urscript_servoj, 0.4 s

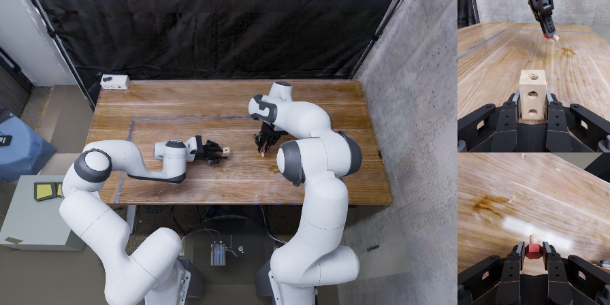R joints 1 33 3 -105 11 113 115, 535 -167 83, -42 17 -89, -23 93 29, 24. L joints 50 67 -55 -121 -49 153 99, 541 19 30, 13 -93 -34, -99 -14 1, 28. Camera -91 2 1246, 46 0 -89, -1 -100 0
servoj([0.0221, 0.5695, 0.0551, -1.8240, 0.1909, 1.9656, 2.0142]) # right
rq_move(184) # right
servoj([0.8709, 1.1640, -0.9561, -2.1126, -0.8621, 2.6662, 1.7336]) # left
rq_move(171) # left

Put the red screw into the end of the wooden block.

servoj([-0.0362, 0.3796, 0.1718, -2.0609, 0.3627, 2.2016, 1.6774]) # right
rq_move(255) # right
rq_move(254) # left
